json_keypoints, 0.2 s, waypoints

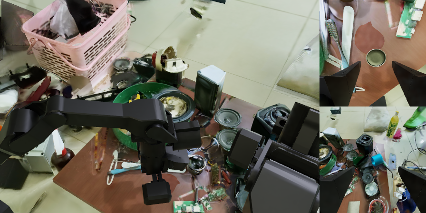R 350 -313 275, 75 0 -66, 0 -100 0, 85. L 299 -45 40, -2 1 -100, -76 -65 1, 61. Camera -63 -294 769, 59 37 -72, 53 -85 0
{"right": {"points": [260.4, -313.0, 354.3, 350.3, -260.1, 275.0, 350.4, -365.5, 274.9]}, "left": {"points": [301.4, -46.9, 159.8, 268.6, -71.5, 40.1, 329.9, -19.4, 39.6]}}

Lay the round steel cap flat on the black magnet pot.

{"right": {"points": [260.4, -313.1, 354.3, 350.5, -260.2, 275.1, 350.5, -365.6, 274.9]}, "left": {"points": [301.0, -46.8, 153.8, 267.8, -71.9, 34.1, 330.2, -19.0, 33.6]}}
